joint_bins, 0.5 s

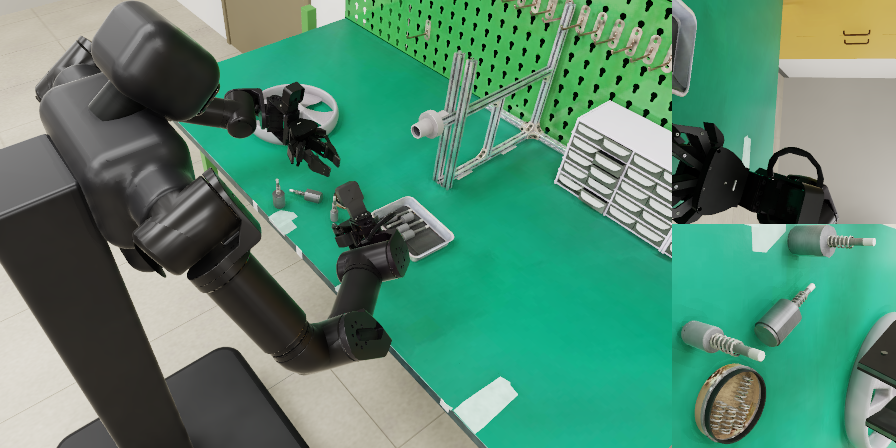R joints -23 -32 50 -88 -8 9 38, 454 1 58, 23 82 -53, 97 -14 19, 47. L joints -33 43 -55 -72 50 -14 -58, 483 103 165, 11 -98 -14, -99 -12 7, 29. Camera -158 -785 1059, 42 57 -71, 81 -59 0

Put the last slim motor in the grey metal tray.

147 137 111 123 99 145 111 111 123 93 135 185 133 88 78 71
